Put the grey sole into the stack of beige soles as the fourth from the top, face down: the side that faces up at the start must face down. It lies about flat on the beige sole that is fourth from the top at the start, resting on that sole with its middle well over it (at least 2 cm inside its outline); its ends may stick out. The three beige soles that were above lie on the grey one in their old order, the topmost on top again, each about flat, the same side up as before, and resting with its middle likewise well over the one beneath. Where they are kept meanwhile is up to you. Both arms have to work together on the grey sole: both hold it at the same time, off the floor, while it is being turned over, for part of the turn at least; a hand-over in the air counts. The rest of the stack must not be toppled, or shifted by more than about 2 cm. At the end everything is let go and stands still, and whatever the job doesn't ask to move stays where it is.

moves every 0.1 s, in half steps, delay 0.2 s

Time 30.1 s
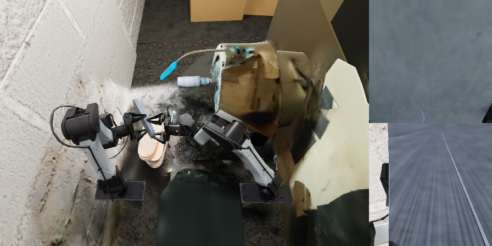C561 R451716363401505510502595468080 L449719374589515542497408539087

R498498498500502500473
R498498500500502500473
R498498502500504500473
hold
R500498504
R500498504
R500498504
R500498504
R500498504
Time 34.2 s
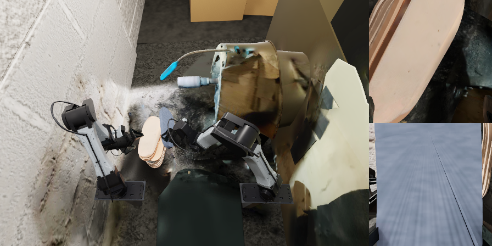C561 R472745362438570535571570487078 L428765374563566541556425536093

R521546485504502462490 L499520516
R527562483506502452490 L508512494492502498500
R533580478507504444490 L509510484490500496500
R541596476505504436490 L509508486492500496500
R553604474505506432490 L507508486492500498500
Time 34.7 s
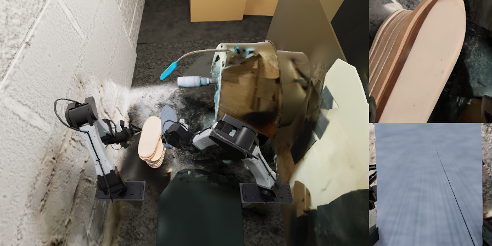C561 R471747363450575543580559491078 L426768381562566542557425535093

R557600475507508430490 L507508488492502498500
R561594477509508430490 L507508488494502498500
R561590477509508428490 L506506492
R565588477509508428490 L502502496
R569582477507508430490
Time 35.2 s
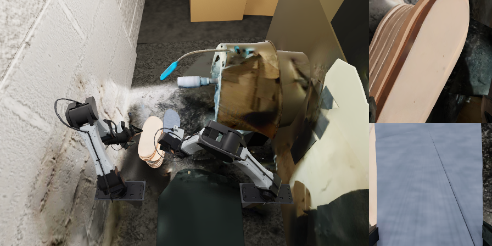C561 R472760361476582551594533491078 L427769379563567540556426537093

R571568477503508440490
R563558479502506450490
R551548482500506462490
R539542482501504468490
R533540480499504472490
